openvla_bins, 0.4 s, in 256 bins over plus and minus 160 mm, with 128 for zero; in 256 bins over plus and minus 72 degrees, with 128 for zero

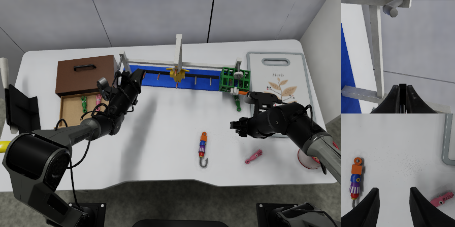R 225 48 742, -17 15 97, 98 10 16, 31. L -105 -133 805, 35 -78 52, -6 -57 -82, 7. Camera 844, -4 -40 -92

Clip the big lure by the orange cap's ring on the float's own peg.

86 132 166 97 119 134 79 128 128 128 128 128 128 0
